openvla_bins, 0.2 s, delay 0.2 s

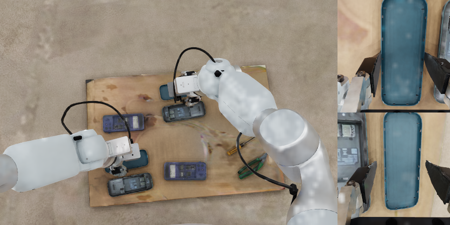R 39 -70 1401, -29 5 96, -16 -99 0, 61. L -132 150 1355, 22 19 96, 20 95 -24, 53. Camera 1391, 0 -25 -97

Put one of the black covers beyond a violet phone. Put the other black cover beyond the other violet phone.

140 129 115 124 133 152 203 128 127 121 128 128 128 165
